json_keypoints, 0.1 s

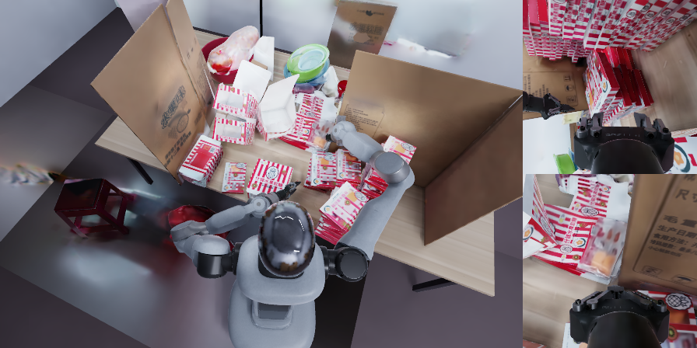R 727 -293 226, 46 -3 -89, -6 -100 1, 0. L 453 -105 193, 61 -65 -45, -31 33 -89, 56. Camera -184 43 1466, 48 3 -87, 4 -100 -1
{"right": {"points": [671.0, -289.1, 331.9, 727.3, -282.8, 225.6, 726.2, -302.8, 225.7]}, "left": {"points": [379.9, -26.7, 246.9, 441.4, -92.2, 158.8, 464.6, -117.4, 226.4]}}

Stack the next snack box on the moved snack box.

{"right": {"points": [670.6, -287.8, 332.2, 726.8, -281.0, 226.0, 725.7, -300.9, 226.0]}, "left": {"points": [379.6, -74.1, 245.1, 441.0, -139.4, 156.5, 465.0, -164.6, 225.0]}}
